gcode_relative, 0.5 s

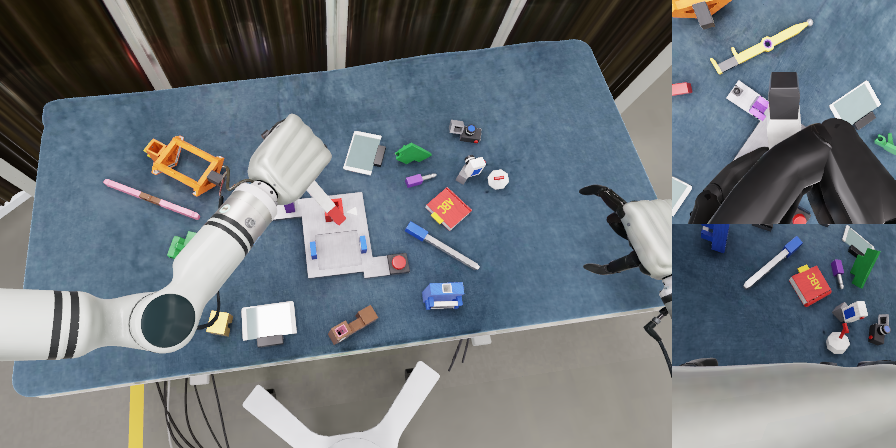R 318 -409 135, 35 56 -75, 91 -2 41, 105, tips -25 69 133, -32 161 134, -30 86 77, -42 86 60, -61 81 54. L 463 28 189, 29 -2 -96, 55 -81 19, 17, tips 9 94 108, 32 111 139, 31 83 84, 45 84 67, 61 81 58. Camera 147 10 760, 35 -5 -93, -14 -99 0

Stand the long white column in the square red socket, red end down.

T2 G91 G1 X5.0 Y-22.1 Z10.6 A8.9 B-11.6 C-14.5 S0.0
